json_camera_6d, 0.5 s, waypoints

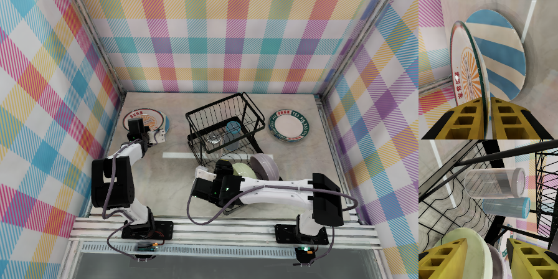R 48 113 846, 3 -39 92, 15 -91 -39, 42. L -297 -29 1040, -10 -26 96, 9 96 27, 5. Camera 962, -1 -53 -85
{"right": {"position": [0.048, 0.113, 0.846], "rotation": [-0.989, -0.146, -0.033, 0.147, -0.910, -0.387], "gripper": 0.042}, "left": {"position": [-0.297, -0.029, 1.040], "rotation": [0.991, -0.117, 0.067, 0.095, 0.958, 0.270], "gripper": 0.005}}

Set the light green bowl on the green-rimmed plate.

{"right": {"position": [0.073, 0.125, 0.881], "rotation": [-0.925, 0.183, 0.332, -0.313, -0.862, -0.399], "gripper": 0.042}, "left": {"position": [-0.296, -0.061, 1.028], "rotation": [0.994, -0.099, 0.039, 0.076, 0.917, 0.392], "gripper": 0.000}}
